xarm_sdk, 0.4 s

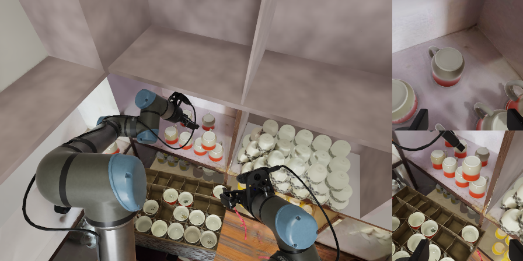R 454 -40 273, 56 43 -71, 61 -80 0, 87. L 778 218 132, 45 -47 -76, -58 -80 15, 87. Camera 80 -20 1002, 59 19 -78, 30 -95 0
right.set_servo_cartesian([453.7, -39.7, 272.6, 179.8, -44.8, 37.5])
right.set_gripper_position(849)
left.set_servo_cartesian([778.0, 217.5, 131.5, 168.9, -39.1, -28.8])
left.set_gripper_position(845)

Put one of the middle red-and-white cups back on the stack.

right.set_servo_cartesian([453.6, -39.6, 272.6, 179.8, -44.8, 37.4])
left.set_servo_cartesian([831.3, 203.1, 92.0, 177.1, -42.0, -42.1])
left.set_gripper_position(849)
